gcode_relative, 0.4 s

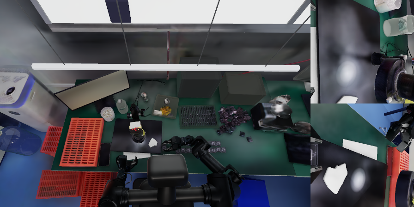R 301 -30 55, -10 84 -53, 99 12 0, 38. L 245 233 84, 79 -10 -61, -14 -99 -1, 107. Camera 33 36 1333, 44 -1 -90, -4 -100 -1

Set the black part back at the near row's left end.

T1 G91 G1 X15.9 Y44.9 Z3.6 A-0.1 B-0.3 C-11.2 S26.7
